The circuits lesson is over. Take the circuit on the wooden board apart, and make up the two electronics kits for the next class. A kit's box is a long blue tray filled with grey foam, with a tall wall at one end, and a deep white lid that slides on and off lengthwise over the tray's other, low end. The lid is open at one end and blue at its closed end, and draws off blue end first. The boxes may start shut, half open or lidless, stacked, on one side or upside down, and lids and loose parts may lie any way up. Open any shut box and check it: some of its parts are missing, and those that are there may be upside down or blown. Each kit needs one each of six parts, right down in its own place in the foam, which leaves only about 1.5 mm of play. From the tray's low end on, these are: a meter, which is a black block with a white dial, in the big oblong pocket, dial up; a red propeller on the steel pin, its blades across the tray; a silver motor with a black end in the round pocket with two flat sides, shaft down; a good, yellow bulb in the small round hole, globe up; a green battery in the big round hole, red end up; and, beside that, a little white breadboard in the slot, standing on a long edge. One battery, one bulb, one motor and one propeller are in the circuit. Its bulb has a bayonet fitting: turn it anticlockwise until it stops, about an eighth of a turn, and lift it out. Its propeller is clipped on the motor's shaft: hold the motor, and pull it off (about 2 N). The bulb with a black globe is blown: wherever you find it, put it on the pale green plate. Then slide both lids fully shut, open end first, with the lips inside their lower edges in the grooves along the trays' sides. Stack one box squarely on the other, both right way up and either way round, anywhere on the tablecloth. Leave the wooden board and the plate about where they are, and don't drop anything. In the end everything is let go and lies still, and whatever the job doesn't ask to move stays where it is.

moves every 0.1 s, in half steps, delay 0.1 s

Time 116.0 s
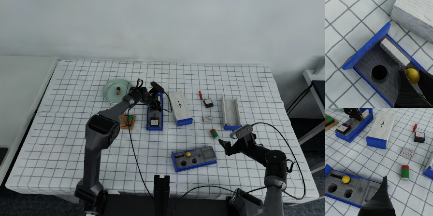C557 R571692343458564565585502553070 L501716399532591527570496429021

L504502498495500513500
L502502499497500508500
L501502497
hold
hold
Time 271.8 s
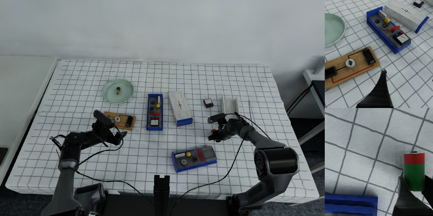C557 R572730359489598519594504533026 L462685348552567553579486441066

R478440534516494501500 L540498548475498489488
R462440546523488503500 L543498551473498490488
R456440553526488503500 L545498550475498489493
R450440558531486505500 L547498549474500488500
R443440564536486507500 L551500549473502488500
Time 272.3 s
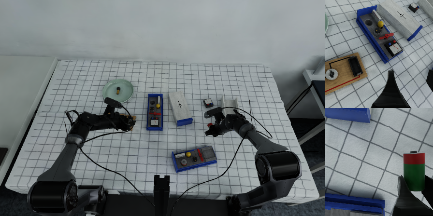C557 R565721365486595527592502540026 L472683360559571540577466446048

R443442562536486507500 L550500547473502488500
R436442562537486509500 L556500545473502488500
R432442562538486511500 L559502546472502487500
R435446559535488510500 L555502543473504488500
R431450556535488510500 L559508541473504488500
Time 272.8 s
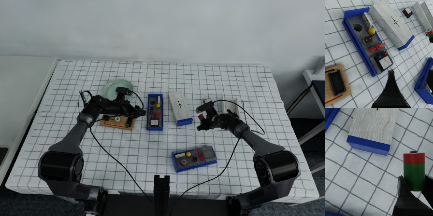C557 R552714374477587545587497549026 L484682372566570526572449454048

R426456554535488510500 L564510543473504488500
R430460548535488508500 L560512540475502489500
R426460545535488510500 L554512532480502490500
R421460543538488511500 L549514526484502490500
R427464538535490510500 L540514519488502492500
